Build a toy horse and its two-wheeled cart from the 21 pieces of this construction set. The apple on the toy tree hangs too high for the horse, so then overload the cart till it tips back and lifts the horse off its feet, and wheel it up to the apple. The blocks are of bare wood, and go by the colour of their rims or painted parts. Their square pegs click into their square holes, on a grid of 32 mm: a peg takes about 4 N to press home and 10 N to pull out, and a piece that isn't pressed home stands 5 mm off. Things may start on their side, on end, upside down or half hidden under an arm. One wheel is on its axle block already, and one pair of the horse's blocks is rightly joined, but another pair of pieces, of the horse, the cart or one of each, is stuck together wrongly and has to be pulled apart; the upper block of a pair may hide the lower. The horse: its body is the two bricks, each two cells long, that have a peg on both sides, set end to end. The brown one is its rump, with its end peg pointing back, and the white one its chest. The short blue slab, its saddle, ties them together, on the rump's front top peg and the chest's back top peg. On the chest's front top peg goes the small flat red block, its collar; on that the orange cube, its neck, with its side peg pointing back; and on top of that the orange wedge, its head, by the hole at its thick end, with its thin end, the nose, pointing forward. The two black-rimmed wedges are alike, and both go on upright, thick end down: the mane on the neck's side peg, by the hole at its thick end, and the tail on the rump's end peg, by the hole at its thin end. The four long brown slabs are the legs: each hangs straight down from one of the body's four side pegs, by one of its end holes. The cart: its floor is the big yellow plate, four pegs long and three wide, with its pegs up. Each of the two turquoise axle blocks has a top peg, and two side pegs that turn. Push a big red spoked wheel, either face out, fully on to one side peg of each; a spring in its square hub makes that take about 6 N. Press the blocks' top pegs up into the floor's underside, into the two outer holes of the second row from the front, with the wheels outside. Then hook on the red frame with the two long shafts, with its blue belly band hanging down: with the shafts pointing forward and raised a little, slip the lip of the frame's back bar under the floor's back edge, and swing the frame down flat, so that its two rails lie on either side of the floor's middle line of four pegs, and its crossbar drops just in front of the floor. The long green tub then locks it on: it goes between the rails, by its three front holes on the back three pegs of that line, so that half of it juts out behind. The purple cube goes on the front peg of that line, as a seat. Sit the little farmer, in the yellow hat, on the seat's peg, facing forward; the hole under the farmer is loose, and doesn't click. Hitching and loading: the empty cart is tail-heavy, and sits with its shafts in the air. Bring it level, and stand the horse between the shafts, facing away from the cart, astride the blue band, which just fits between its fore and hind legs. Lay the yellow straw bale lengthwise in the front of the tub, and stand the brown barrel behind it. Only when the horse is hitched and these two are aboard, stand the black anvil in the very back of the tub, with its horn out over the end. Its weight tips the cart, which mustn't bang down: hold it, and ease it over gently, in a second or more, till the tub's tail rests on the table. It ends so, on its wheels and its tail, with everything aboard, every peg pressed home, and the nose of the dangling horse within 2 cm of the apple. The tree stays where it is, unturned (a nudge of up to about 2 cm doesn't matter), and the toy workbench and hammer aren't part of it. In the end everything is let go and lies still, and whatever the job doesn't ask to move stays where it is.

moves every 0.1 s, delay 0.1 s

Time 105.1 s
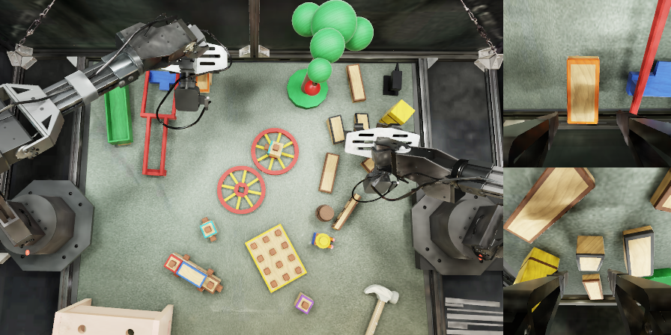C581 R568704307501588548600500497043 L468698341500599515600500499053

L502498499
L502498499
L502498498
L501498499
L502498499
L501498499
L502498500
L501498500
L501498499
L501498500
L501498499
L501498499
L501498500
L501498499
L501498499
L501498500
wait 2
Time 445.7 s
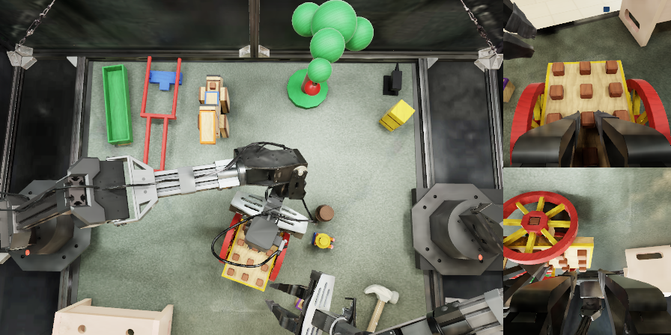C581 R508682217435573522532500595023 L500691237470562428593501463012

R500503505
R500503504
R500503505
R500503505
R500502505
R500502503
R500502502
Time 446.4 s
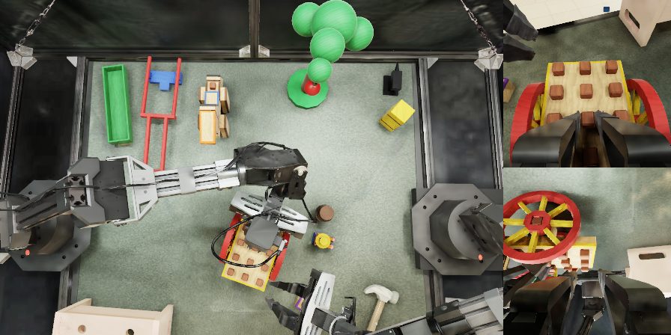C581 R508682218435573522533500594023 L500691237470562428593501463012

R501502501
R501502501
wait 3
R498503501
R497506501
R497505501
R497506500
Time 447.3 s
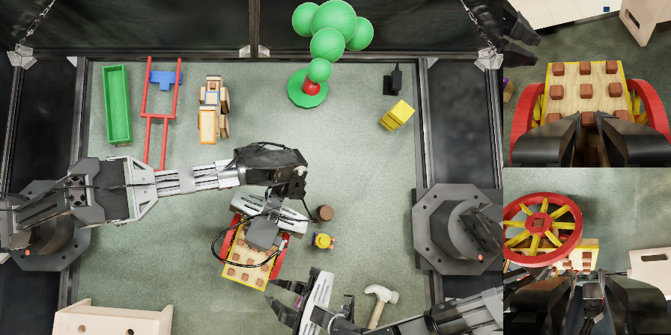C581 R507684219436573523533500594023 L500691237470562428593501463012

R497506500
R497505500
R497506501
R496506501
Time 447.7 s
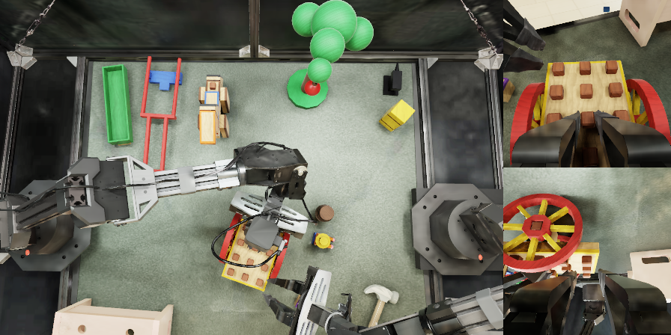C581 R507686219436573523533500594023 L500691237470562428593501463012

R497505501
R497506501
R496506501
R497505500
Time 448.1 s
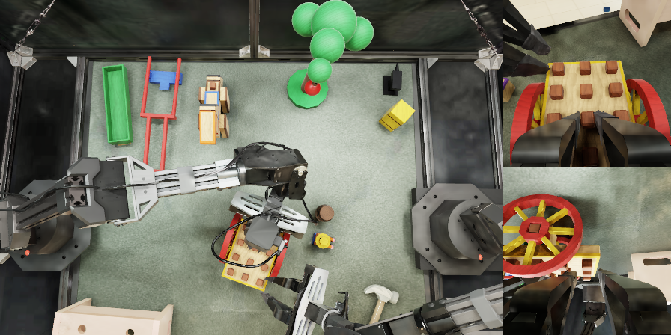C581 R506688220436573523533500594023 L500691237470562428593501463012

R496505500
R496506499
R496504499
R497502499
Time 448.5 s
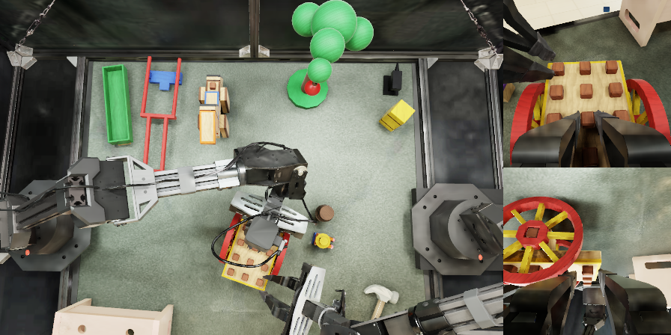C581 R505690220436573523533499594023 L500691237470562428593501463012

R497501500
R497501500
R497502500
R497502500
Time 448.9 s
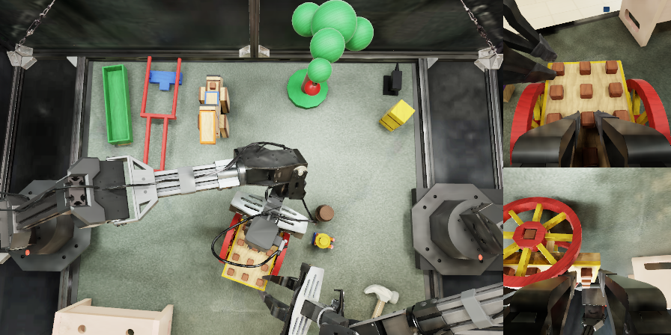C581 R504690220435573523532499595022 L500691237470562428593501463012

R497500501
R498500500
R498500501
R498500501
R498500501
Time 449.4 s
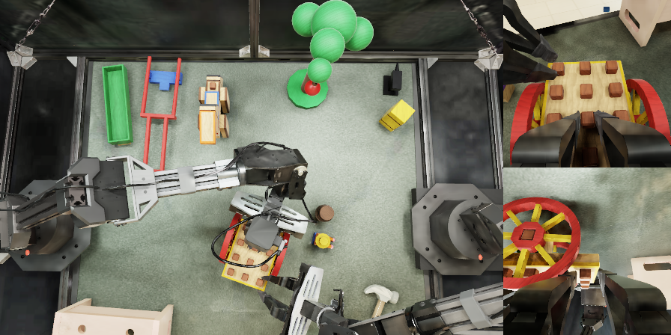C581 R504691220435573522532499595022 L500691237470562428593501463012

R498499501
hold
hold
hold
R499499501499500500478
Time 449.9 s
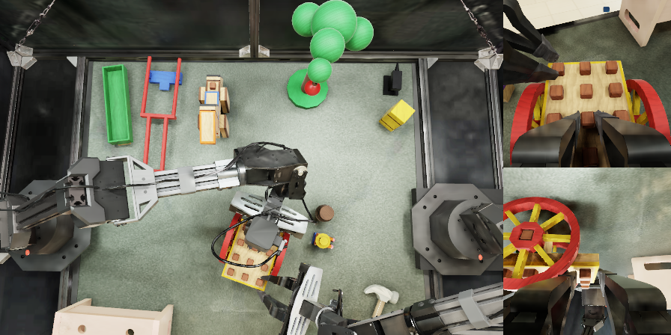C581 R504691220435573522533500595022 L500691237470562428593501463012

R500500501500500500478
R500499498500500500488
R500500499500500500488
R500499499500500500488
R500499498
R500499498
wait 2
L500500499499500501514
L500500500500500501513
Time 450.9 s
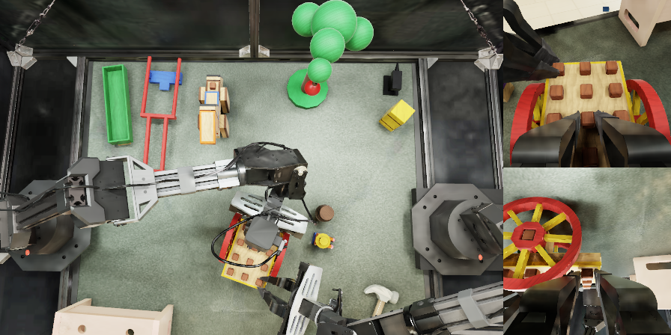C581 R504691220436573523533500594013 L500691237470562428593501463013

L500500500500500500510
hold
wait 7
L501490500
L501481501
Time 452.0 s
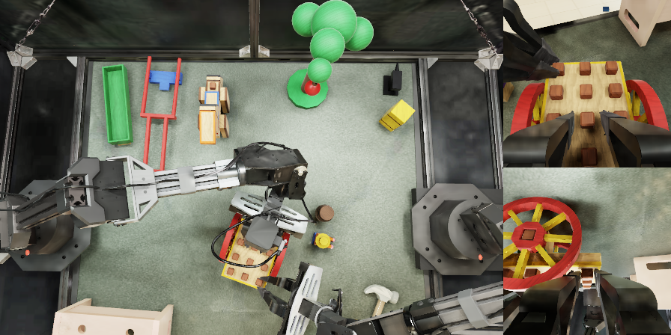C581 R504691220436573523534500594013 L500691237470562428593502463023

L493467503501497503507
L484455505503495505507
L468442509506488510500
L453440512509483515500
